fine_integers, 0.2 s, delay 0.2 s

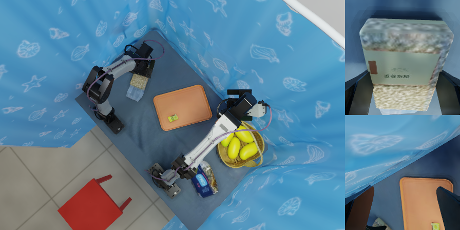R 501 -168 278, 66 6 -75, -48 -73 -49, 86. L 301 296 27, 17 11 -98, 51 -86 -1, 78. Camera 137 -149 1356, 10 11 -99, 74 -67 0
50120,-16779,27845,-24974,9519,-9143,8606,30101,29570,2686,-29559,-8113,-2953,7833

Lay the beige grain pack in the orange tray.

50120,-16769,27838,-24974,9516,-9145,8700,29973,29540,5939,-29561,-8105,-2905,3730
